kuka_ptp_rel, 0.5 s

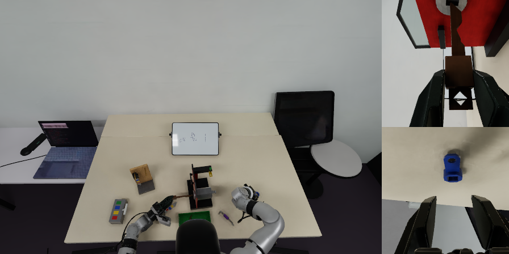R joints -83 -69 105 -3 -31 35 71, 319 -314 54, 25 -62 -75, 91 41 -3, 38. L joints -14 43 -12 7 57 -42 16, 304 102 96, 63 -77 0, 3 2 -100, 26. Camera -55 12 1009, 67 -2 -75, -5 -100 -2

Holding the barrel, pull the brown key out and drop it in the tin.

R: GRIP(38.5)
L: PTP_REL {A1 -0.37, A2 -1.97, A3 -0.80, A4 -1.94, A5 0.23, A6 2.09, A7 -2.33}
L: GRIP(0.0)
